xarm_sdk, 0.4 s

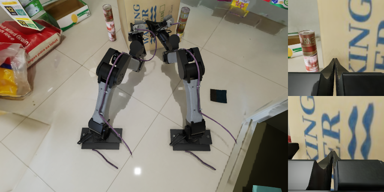R 585 1 234, 63 62 48, 71 -70 -4, 0. L 557 92 236, 87 28 39, 31 -95 -2, 0. Camera -199 28 856, 45 -1 -89, 1 -100 2
right.set_servo_cartesian([585.4, 0.7, 234.3, -4.3, -61.4, -130.5])
right.set_gripper_position(0)
left.set_servo_cartesian([556.9, 92.4, 235.6, -2.6, -66.7, -159.3])
left.set_gripper_position(0)

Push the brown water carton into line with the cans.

right.set_servo_cartesian([603.9, -8.2, 259.8, -7.7, -57.7, -137.6])
left.set_servo_cartesian([575.1, 104.2, 266.2, -2.5, -62.0, -164.9])
